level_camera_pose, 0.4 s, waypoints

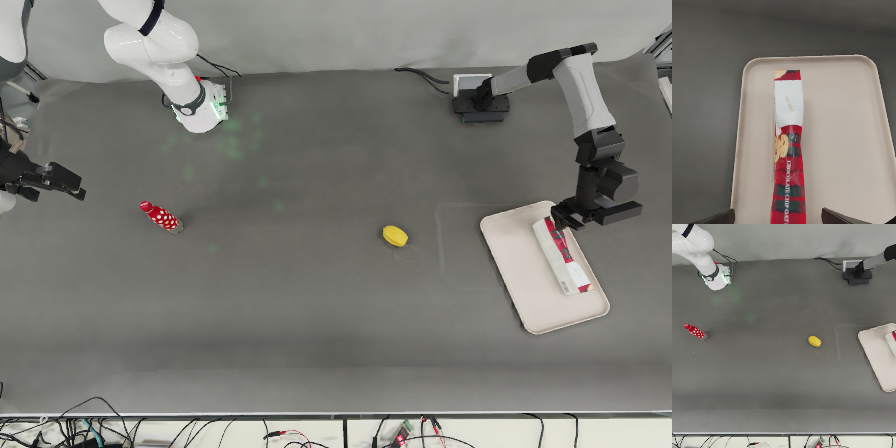R 620 912 317, 22 78 -59, -96 7 -27, 74. Camera 1064, -4 94 33, 100 4 0
R655728329522578441404507473074

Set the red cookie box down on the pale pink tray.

done
